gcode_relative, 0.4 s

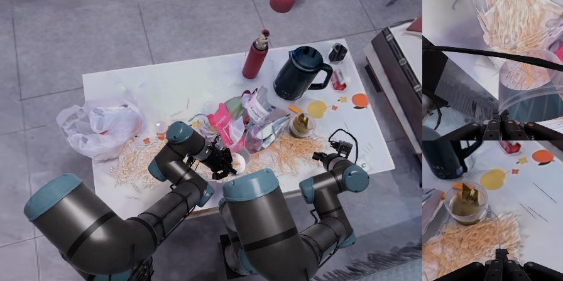R 304 -587 145, 45 -21 -87, -46 -89 -2, 1. L 298 -216 148, -35 -62 -71, 87 -50 1, 4. Camera 83 0 1236, 30 -14 -94, -18 -98 9

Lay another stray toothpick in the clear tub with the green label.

T1 G91 G1 X14.7 Y104.5 Z45.7 A10.4 B13.6 C-16.2 S0.3
T2 G91 G1 X0.0 Y0.0 Z0.0 A0.0 B0.0 C0.0 S0.2
